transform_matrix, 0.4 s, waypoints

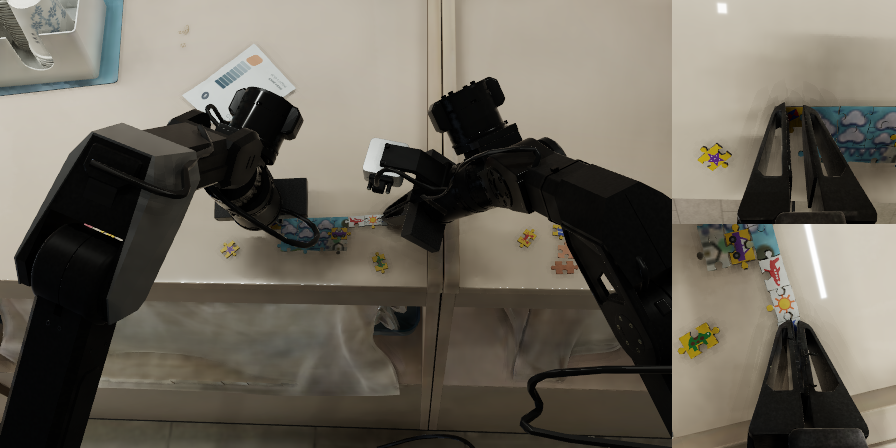R 447 27 14, 13 63 -76, 98 -20 0, 0. L 439 171 15, 21 0 -98, 6 -100 1, 7. Camera 18 -7 862, 44 11 -89, 7 -99 -8
right matrix: 0.155 0.979 0.134 0.447 0.747 -0.205 0.632 0.027 0.646 0.002 -0.763 0.014; gripper: 0.000
left matrix: 0.975 0.064 0.212 0.439 0.065 -0.998 0.001 0.171 0.211 0.013 -0.977 0.015; gripper: 0.007

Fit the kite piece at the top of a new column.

right matrix: 0.158 0.978 0.139 0.447 0.749 -0.210 0.628 0.027 0.643 0.005 -0.766 0.014
left matrix: 0.978 0.066 0.200 0.425 0.065 -0.998 0.009 0.172 0.200 0.005 -0.980 0.029; gripper: 0.034
